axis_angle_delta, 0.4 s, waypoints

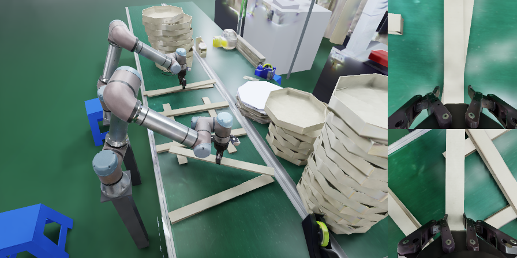R 583 -354 81, 0 1 -100, 53 85 0, 41. L 574 505 34, -1 0 -100, -8 100 0, 77. Camera 246 -1043 1047, 19 69 -69, 96 -27 -1

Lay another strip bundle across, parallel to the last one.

right position: 5.5 17.0 -0.1; rotation: 0.02 0.00 -1.00 25.7; gripper: 0.2
left position: 0.0 0.0 -0.5; rotation: -0.21 0.28 0.94 0.1; gripper: 3.6
